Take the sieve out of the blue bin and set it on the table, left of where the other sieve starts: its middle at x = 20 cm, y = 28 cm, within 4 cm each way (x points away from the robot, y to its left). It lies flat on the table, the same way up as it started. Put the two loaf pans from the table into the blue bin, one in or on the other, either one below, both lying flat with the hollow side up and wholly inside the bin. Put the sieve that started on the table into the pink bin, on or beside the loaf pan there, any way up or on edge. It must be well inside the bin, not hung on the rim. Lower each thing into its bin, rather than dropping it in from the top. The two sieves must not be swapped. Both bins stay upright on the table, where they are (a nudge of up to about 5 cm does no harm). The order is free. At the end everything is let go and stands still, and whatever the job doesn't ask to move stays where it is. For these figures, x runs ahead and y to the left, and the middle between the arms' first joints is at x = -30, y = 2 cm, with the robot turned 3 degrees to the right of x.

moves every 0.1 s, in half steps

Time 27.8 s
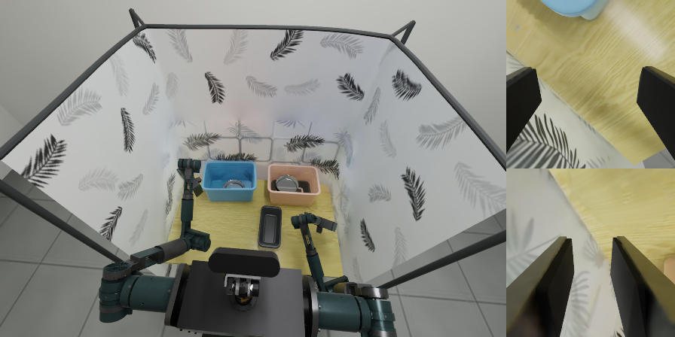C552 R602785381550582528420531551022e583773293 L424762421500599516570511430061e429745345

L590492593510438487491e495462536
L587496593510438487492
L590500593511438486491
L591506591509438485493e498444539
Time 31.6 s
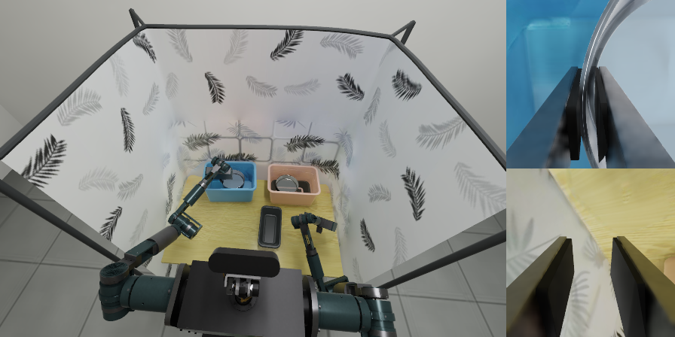C552 R602785381550582528420531551022e583773293 L453786456501596526600499498006e416731360

L495368513503496502495
L496370505503492500495
L483410456504464495495
L470448411507436491495
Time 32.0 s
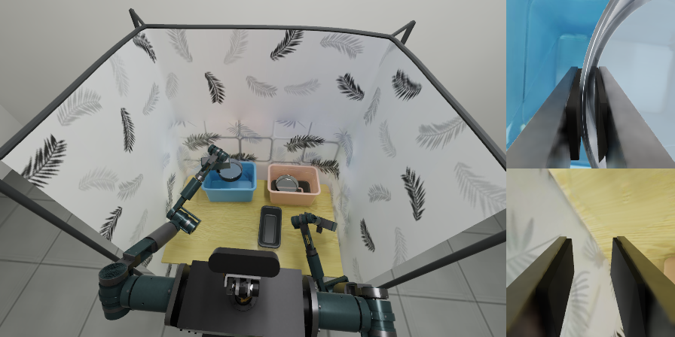C552 R602785381550582528420531551022e583773293 L450762450497596529598498519006e415728361

L469490387509430489495e481602450
L469498387511428489495e483592446
L465508386513428490495
L467506386514428488495
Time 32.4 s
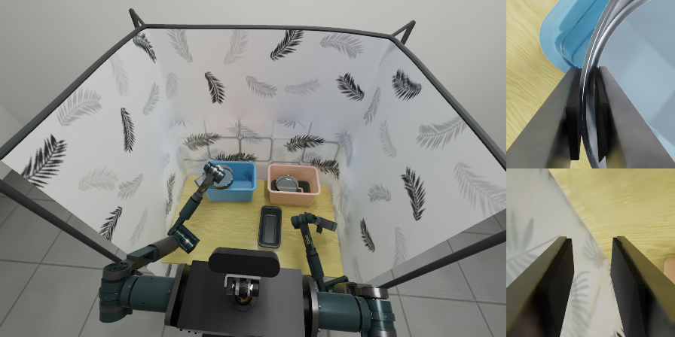C552 R602785381550582528420531551022e583773293 L441761426487593533572486568006e414748349

L471506381515428487495
L469506380517430485495e502562433
L471514381517432485495e492558433
L469522384515432487495
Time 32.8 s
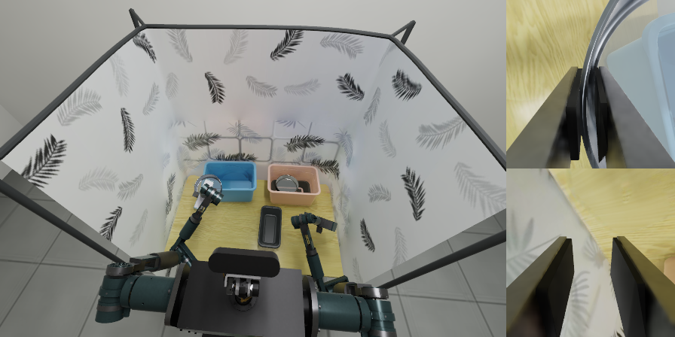C552 R602785381550582528420531551022e583773293 L434762401477591535523470593006e416761333

L477564406502450491495
L485602428488468496495
L490620454477484500495e477534444
L497628472472498501495e471522465
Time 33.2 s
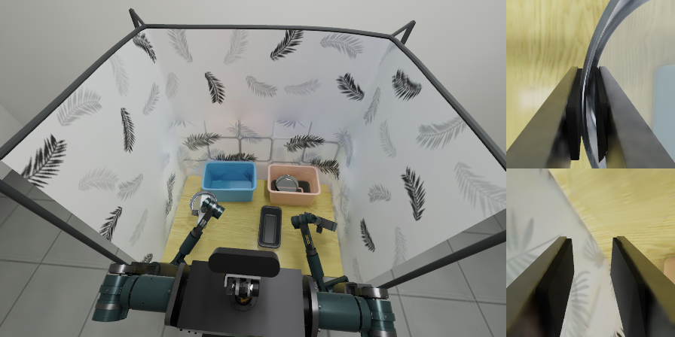C552 R602785381550582528420531551022e583773293 L432783387474594520504480598006e415770319

L493628479470500502495
L495630481469498501495
L497606485476498502495
L497584488486500502495e473506499
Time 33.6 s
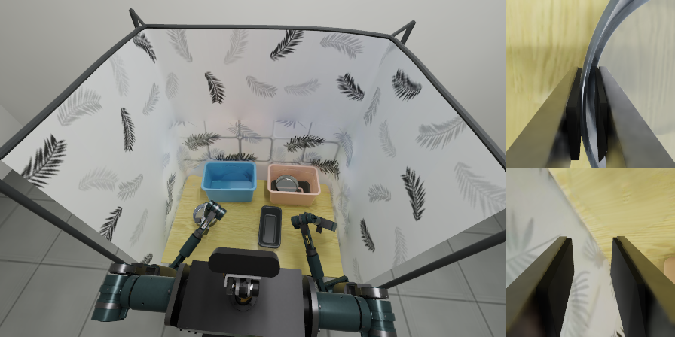C552 R602785381550582528420531551022e583773293 L431808384473596502503498600006e412772315

L498556493494500501495e465504503
L493534499
L497516500
hold
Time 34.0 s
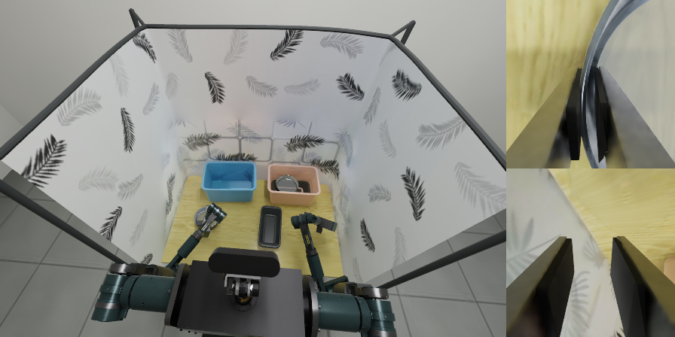C552 R602785381550582528420531551022e583773293 L431814384473596501503500600006e408772315

hold
hold
L500498500500500500527
L500500500500500500527
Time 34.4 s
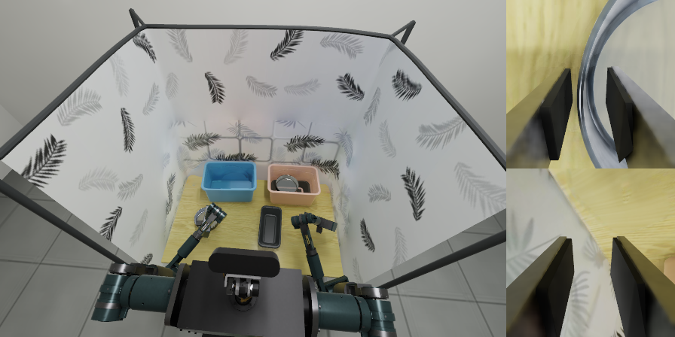C552 R602785381550582528420531551022e583773293 L431814384473596501503500600027e408772315

L500500500500500500511
hold
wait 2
L500464500
L500426500
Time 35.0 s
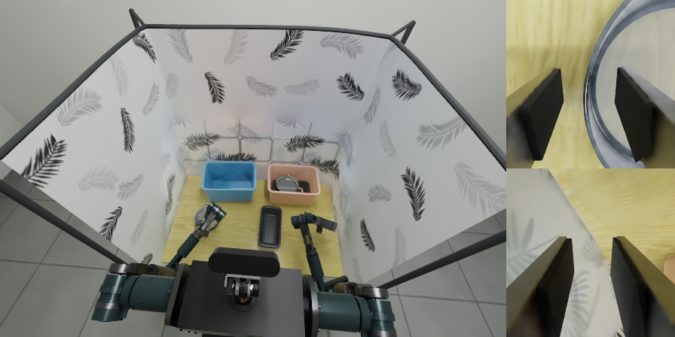C552 R602785381550582528420531551022e583773293 L430810383473596500503500600033e409771317

L542414502
L582412503
L577438502e539468548
L557464501e514476541
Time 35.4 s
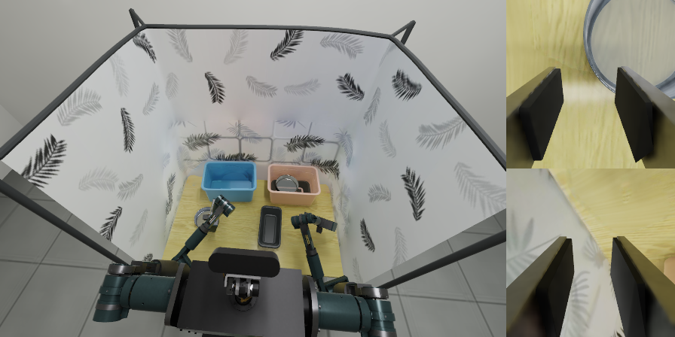C552 R602785381550582528420531551022e583773293 L444795383473596501503500600033e417766324

L525482504
L506496502
hold
hold
L526498500496518495500
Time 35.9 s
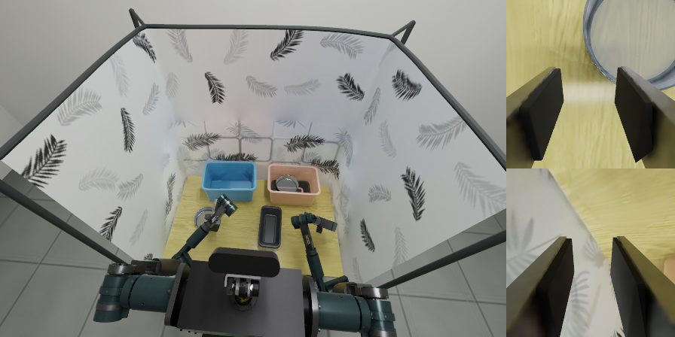C552 R602785381550582528420531551022e583773293 L447793383474596501506500600033e418765327

L548498500494534488500
L574496502496552482500
L593496501496568479500e483486532
L601496500499574479504e476482540
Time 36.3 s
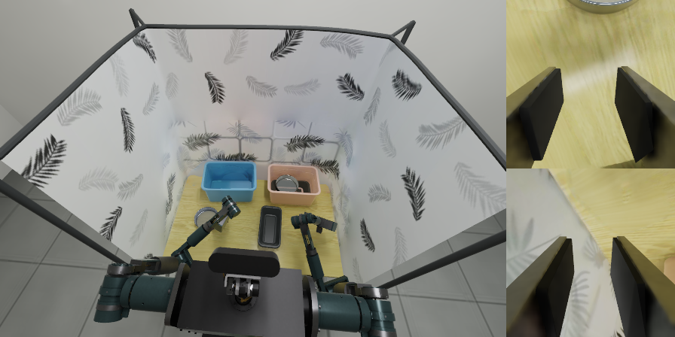C552 R602785381550582528420531551022e583773293 L465793383490599506548500588034e417763330

L594494503502572481500
L596494501506572482500
L597494502509572482500
L598496501514572483500
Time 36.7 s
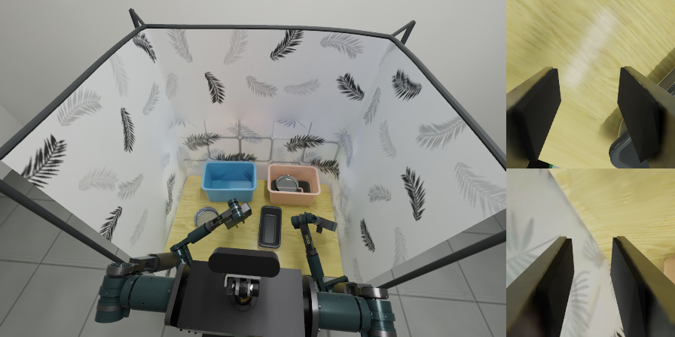C552 R602785381550582528420531551022e583773293 L487792383510599512587486548036e416760336

L597496502515570484500
L593496501518568486506
L590494502523564487506
L563498501516544492500
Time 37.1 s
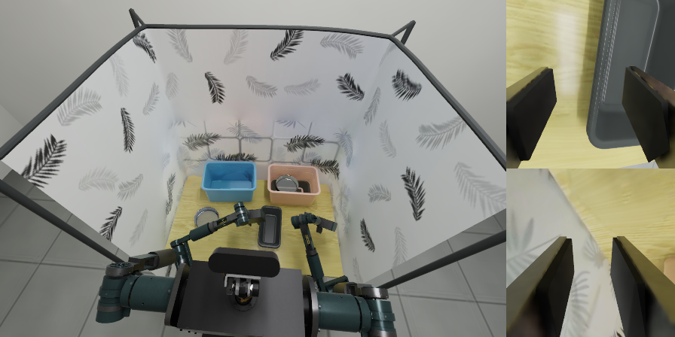C552 R602785381550582528420531551022e583773293 L506791383527595516596472499042e415757340

L538500500511528496500
L518500499505514496500e508504493
Le507506491
hold
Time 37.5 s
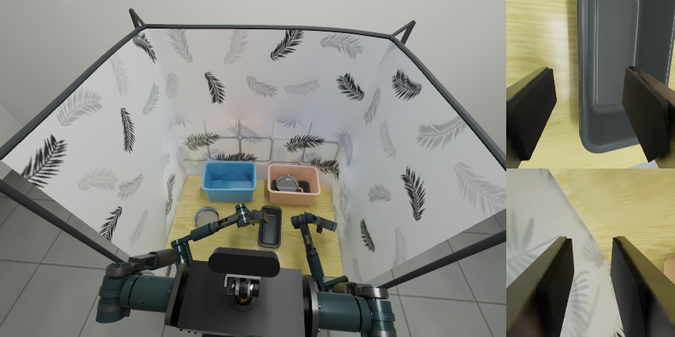C552 R602785381550582528420531551022e583773293 L510791384531594517595471490042e416757340

hold
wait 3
L508530509
L516562518
L518580519500502503500
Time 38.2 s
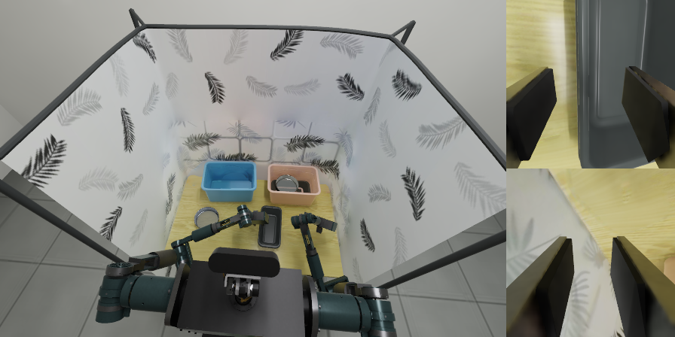C552 R602785381550582528420531551022e583773293 L512799386531594517595471489042e417758338

L521586519e524512476
L516566512499500502493e524512476
L513546503497500500493
L508520503500500500463
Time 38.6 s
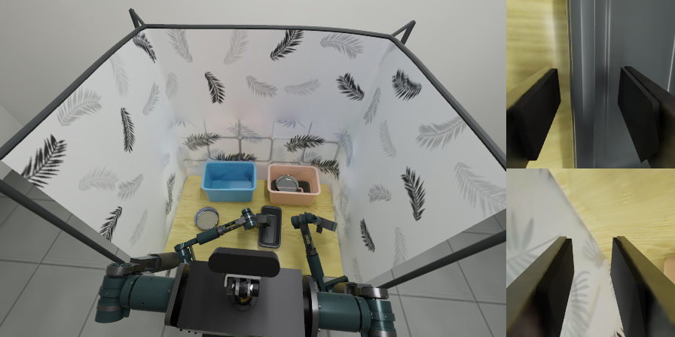C552 R602785381550582528420531551022e583773293 L515812388530594517595472489025e420759335

L502504501500500500464
L500500500500500500486
hold
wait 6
L500466500
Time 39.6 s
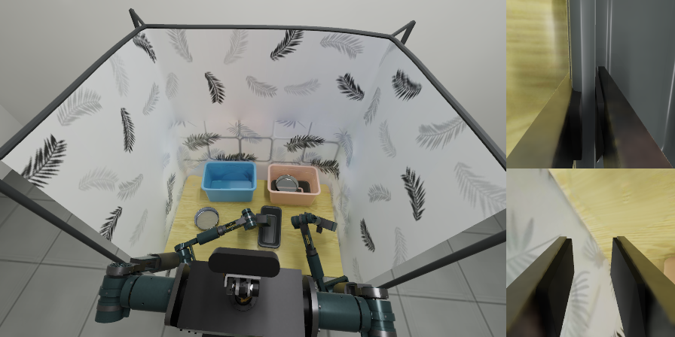C552 R602785381550582528420531551022e583773293 L515811388529594517596473489004e420758336

L499434502500502500497
L495400513508516503497
L487376523513530505497
L487364530517536508497
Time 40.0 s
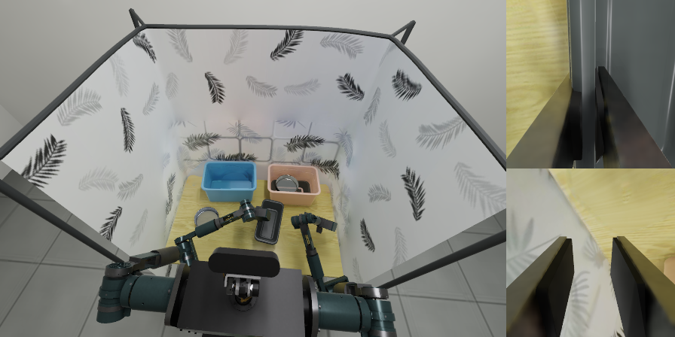C552 R602785381550582528420531551022e583773293 L513790391528594517593477472004e421752343

L484366533517538511497e509440553
L482368536518540509497e507434553
L482372536517540508497
L466382557519542512497
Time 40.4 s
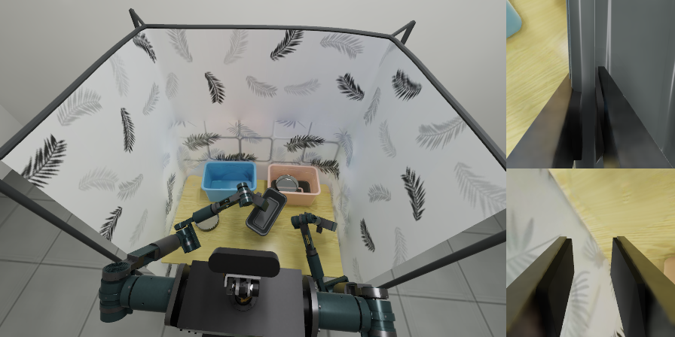C552 R602785381550582528420531551022e583773293 L509763398527594520580489441004e421738355

L455398574519544515497
L441426596519544515497
L432452607517544514497
L423474612516540512497
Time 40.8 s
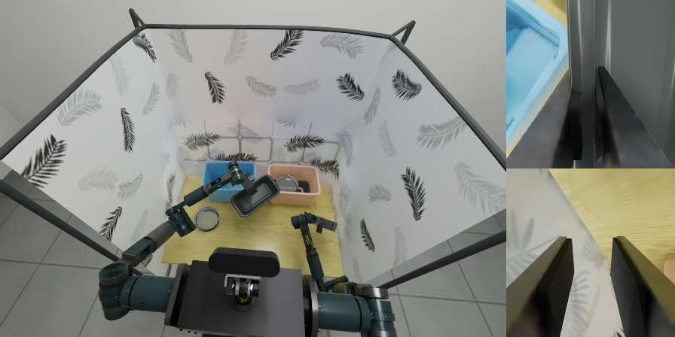C552 R602785381550582528420531551022e583773293 L496750418525594523555506417004e413723365

L423488612516536512497
L421492614515536514497
L424492613515536514497
L423492612513536515497
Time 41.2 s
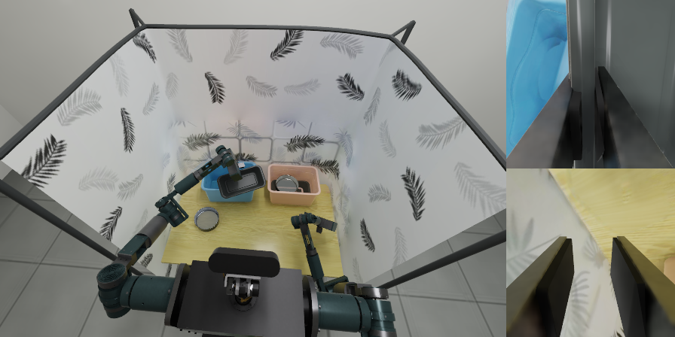C552 R602785381550582528420531551022e583773293 L480749442523594527527520406004e405712369

L423492612512536514497
L430508603512534514497e511462506
L435520596511530511497e523468503
L467540548504516505497
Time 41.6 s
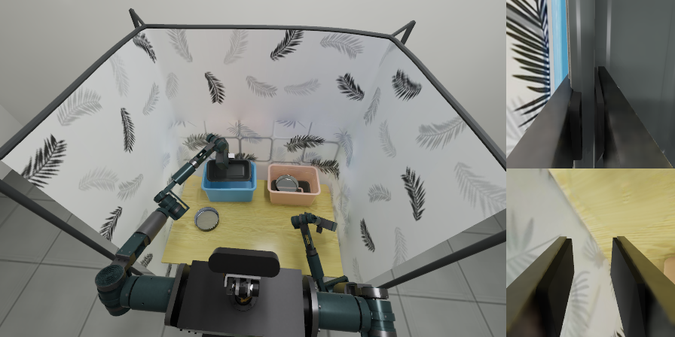C552 R602785381550582528420531551022e583773293 L466752463521593529502530404004e406704371

L491540511
L501526498
L500506500
hold
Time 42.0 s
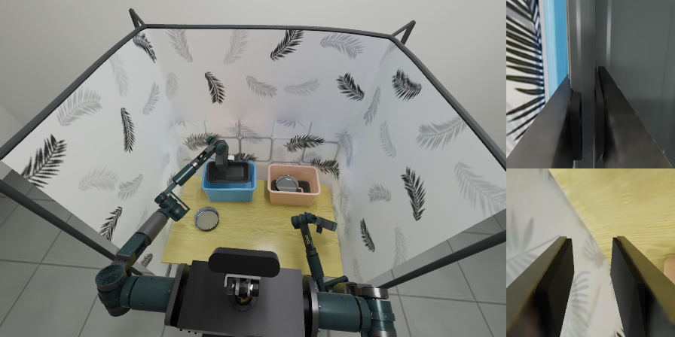C552 R602785381550582528420531551022e583773293 L466757463521593529501529404004e407706371

hold
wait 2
L500528500
L500558500
L498580499
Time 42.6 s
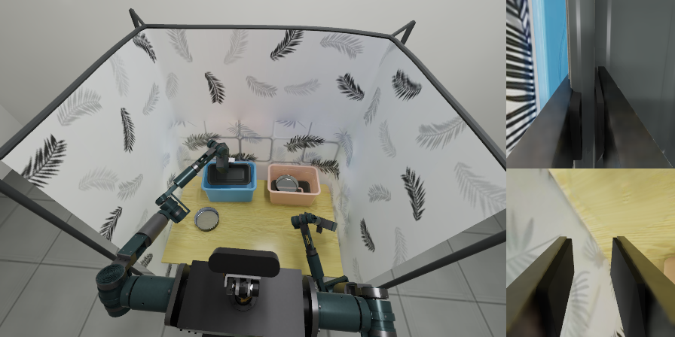C552 R602785381550582528420531551022e583773293 L467764463522593529501530405004e407710370

L498594499
L500598497
L498600496500500503497e512546484
L500596497e517540485
